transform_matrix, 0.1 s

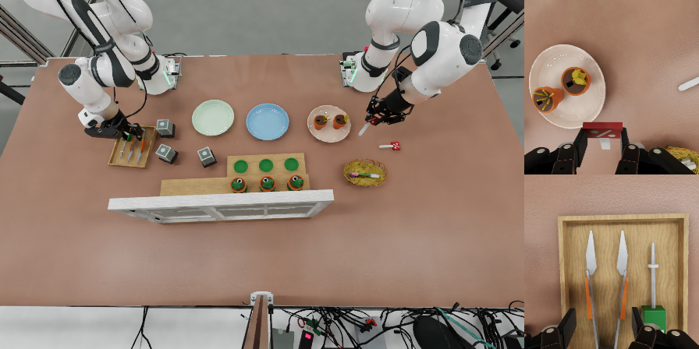R 340 -561 66, 8 -1 -100, -9 -100 0, 62. L 338 436 187, -9 -21 -97, 45 86 -22, 39. Camera 823 26 935, -33 -2 -94, 0 100 -2
right matrix: 0.993 -0.088 0.078 0.340 -0.088 -0.996 -0.007 -0.561 0.079 0.000 -0.997 0.066; gripper: 0.062
left matrix: -0.888 0.452 -0.086 0.338 0.459 0.864 -0.206 0.436 -0.019 -0.222 -0.975 0.187; gripper: 0.039

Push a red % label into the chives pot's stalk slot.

right matrix: 0.993 -0.088 0.078 0.340 -0.088 -0.996 -0.007 -0.561 0.078 0.000 -0.997 0.066
left matrix: -0.898 0.355 -0.261 0.334 0.394 0.911 -0.118 0.396 0.196 -0.209 -0.958 0.183; gripper: 0.029
